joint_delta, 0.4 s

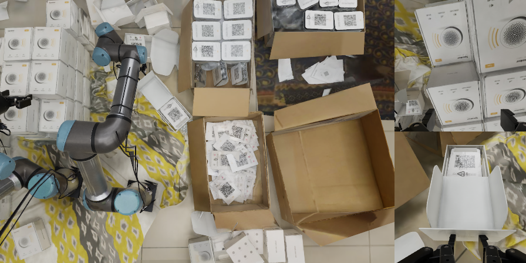R joints 96 -51 69 -81 -116 -39, 612 -122 126, -38 -48 -79, -79 62 0, 35. L joints 72 -126 111 -103 -81 -15, 375 263 441, 49 1 -87, 1 100 2, 88. Camera 250 -476 1529, 10 2 -100, 18 -98 0

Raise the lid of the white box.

R485457518495516477501
